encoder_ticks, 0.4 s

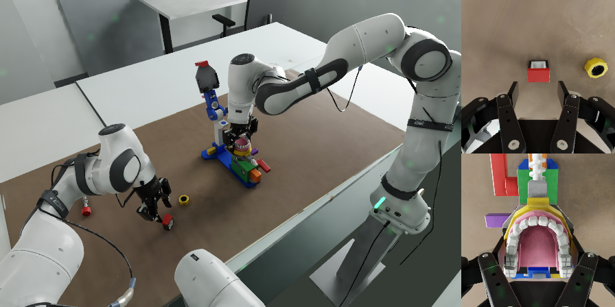R joints 16 14 32 -105 -8 118 -128, 426 33 144, -1 -1 -100, 0 100 -1, 72. L joints 94 68 -107 -142 50 95 -77, 373 388 79, -21 -14 -97, 55 -84 0, 58. Camera -175 522 868, 57 -42 -70, -59 -81 0
2226,2205,2413,854,1952,3388,595,72,3116,2821,836,438,2620,3134,1173,58

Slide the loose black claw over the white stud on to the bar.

2228,2205,2411,855,1949,3388,595,33,3116,2820,854,424,2634,3152,1169,58
